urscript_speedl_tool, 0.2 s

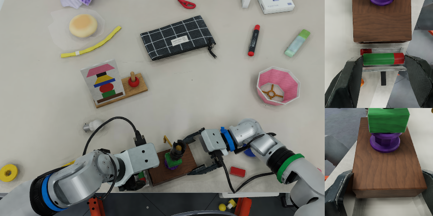R 59 647 170, -88 36 -31, -34 -2 94, 70. L -54 611 129, 40 91 14, 32 0 -95, 48. Camera 671, 0 90 44, 100 0 0

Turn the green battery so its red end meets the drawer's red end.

speedl(in_tool([0.000, 0.000, 0.000, 0.00, 0.00, 0.00]), a=5) # right
rq_move(76) # right
speedl(in_tool([0.000, 0.006, -0.004, 0.06, -0.01, 0.48]), a=5) # left
rq_move(243) # left
